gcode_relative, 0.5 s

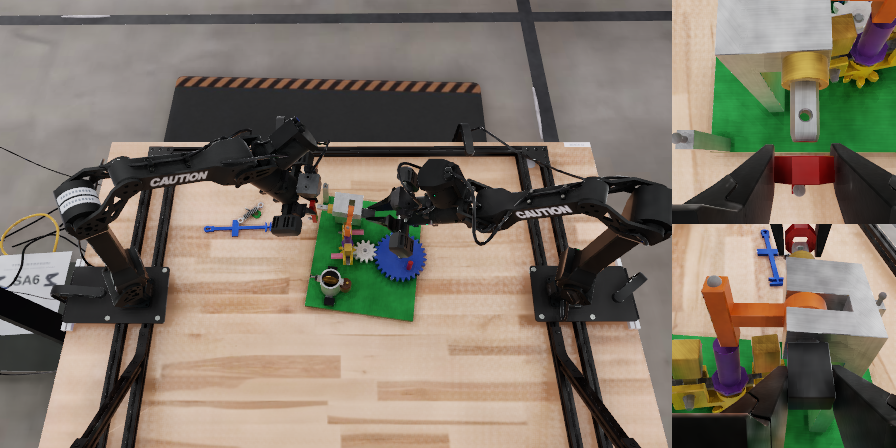R 140 -49 127, 19 85 -50, 98 -15 12, 19. L 161 80 125, 2 -52 -85, -98 15 -11, 23. Camera -306 25 1042, 42 0 -91, 0 -100 -1

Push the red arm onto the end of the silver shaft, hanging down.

T1 G91 G1 X0.0 Y0.0 Z0.0 A0.0 B0.0 C0.0 S3.8
T2 G91 G1 X-2.1 Y-7.7 Z0.1 A0.0 B-0.7 C-0.8 S8.0
